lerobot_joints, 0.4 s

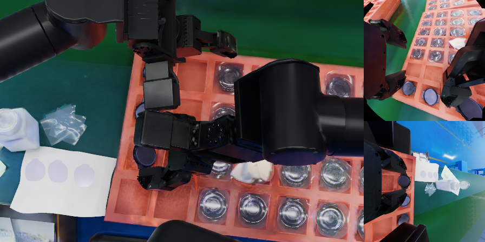R joints -86 -30 87 -125 -90 56 -8, 278 117 38, -2 61 -80, 100 0 -2, 55. L joints -86 40 -89 -95 -14 -28 -60, 468 24 36, 11 -40 -91, -8 91 -41, 76. Camera 149 37 906, 22 2 -98, 10 -100 0
{"right_j1.pos": -86.2, "right_j2.pos": -30.1, "right_j3.pos": 86.6, "right_j4.pos": -125.2, "right_j5.pos": -90.3, "right_j6.pos": 55.5, "right_j7.pos": -8.2, "right_grip.pos": 66, "left_j1.pos": -85.8, "left_j2.pos": 40.3, "left_j3.pos": -89.3, "left_j4.pos": -95.1, "left_j5.pos": -14.1, "left_j6.pos": -27.7, "left_j7.pos": -59.9, "left_grip.pos": 93}

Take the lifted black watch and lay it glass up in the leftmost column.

{"right_j1.pos": -90.7, "right_j2.pos": -19.1, "right_j3.pos": 87.9, "right_j4.pos": -115.4, "right_j5.pos": -99.6, "right_j6.pos": 63.9, "right_j7.pos": -14.8, "right_grip.pos": 17, "left_j1.pos": -86.6, "left_j2.pos": 31.2, "left_j3.pos": -90.4, "left_j4.pos": -87.8, "left_j5.pos": -12.5, "left_j6.pos": -28.3, "left_j7.pos": -69.2, "left_grip.pos": 92}
